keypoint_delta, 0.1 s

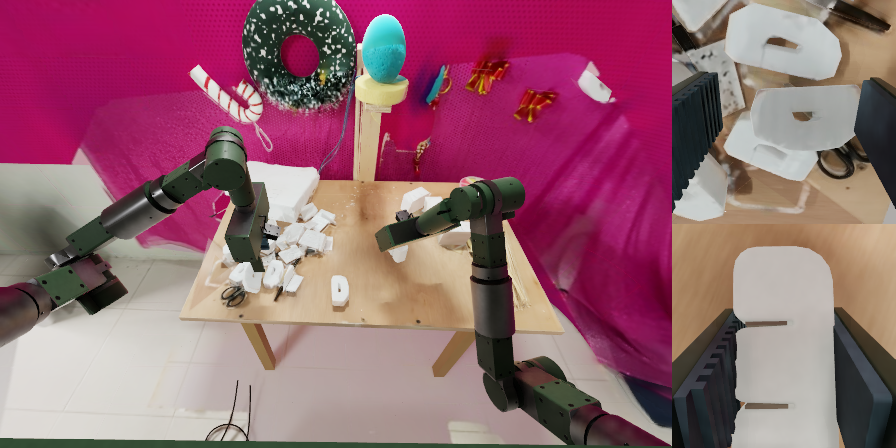R 146 535 462, -17 86 48, 94 -1 35, 28. L -170 518 404, 0 100 0, 0 0 -100, 56. Base. Head 0 46. Camera 608, 0 72 70, 100 0 0

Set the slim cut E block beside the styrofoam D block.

R460498475515500511509501498 L500500500500500496499500505 B500500500
